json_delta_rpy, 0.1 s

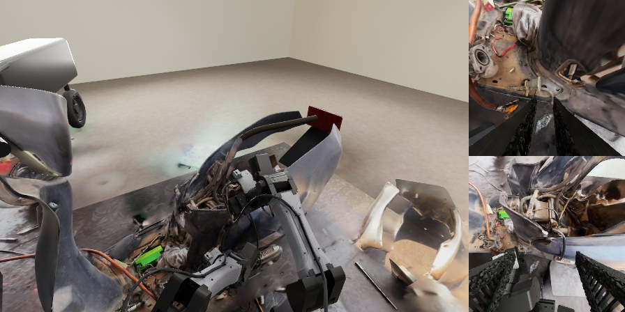R 296 -232 338, 62 6 -78, 8 -100 -1, 92. L 269 -95 74, 63 19 -75, 26 -96 -2, 27. Camera -206 107 920, 72 -44 -54, -52 -85 0

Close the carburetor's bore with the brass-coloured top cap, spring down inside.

{"right": {"grip": 0.98}, "left": {"position": {"x": 0.5, "y": -1.6, "z": -2.5}, "rotation": {"roll": 0.1, "pitch": 0.3, "yaw": 0.5}}}
